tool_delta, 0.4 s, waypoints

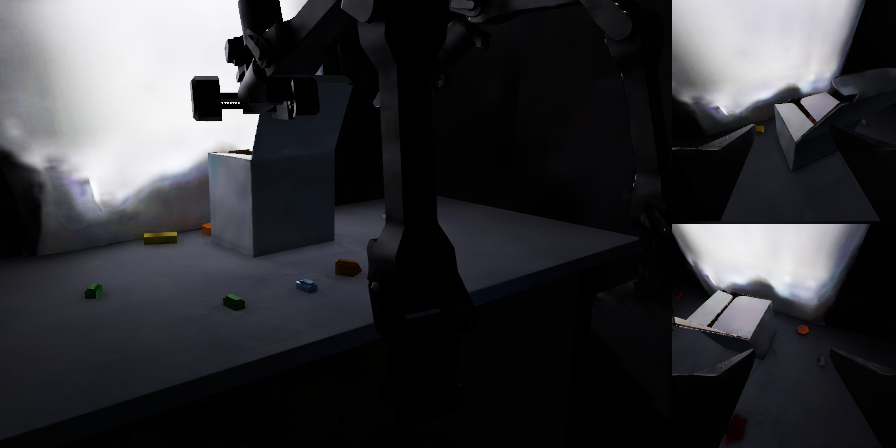R 102 72 1288, -65 65 39, 52 1 85, 86. L -140 81 1092, -31 37 88, 94 0 33, 85. Camera 330, 0 23 97, 100 0 0

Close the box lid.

R500500500501500499499 L511490521502492500501
